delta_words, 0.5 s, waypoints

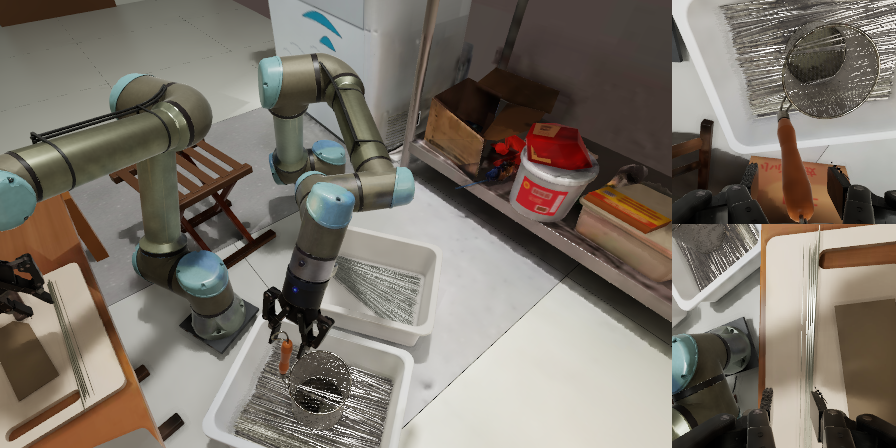R -552 599 391, 21 96 18, -74 28 -61, 33. L -93 678 349, -27 89 -36, 87 7 -49, 58. Camera 1013, 0 71 71, 100 0 0

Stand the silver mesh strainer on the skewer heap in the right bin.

R right 0 open 1 L right 3 up 68 away 4 tipaway 0 open 29
